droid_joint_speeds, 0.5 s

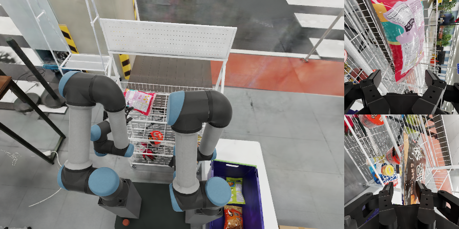R joints -170 -58 151 -47 105 118, 281 -128 797, 71 -13 -69, 62 -35 70, 40. L joints -186 -47 150 -257 -113 -79, 451 240 985, 78 -48 -40, 34 -21 91, 75. Camera -196 -40 1943, 57 2 -82, 8 -100 3

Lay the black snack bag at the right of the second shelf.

[-0.44, 0.56, -0.34, -0.57, -0.51, -0.40, 0.53, 0.00, 0.00, 0.00, 0.00, 0.00, 0.00, 0.12]
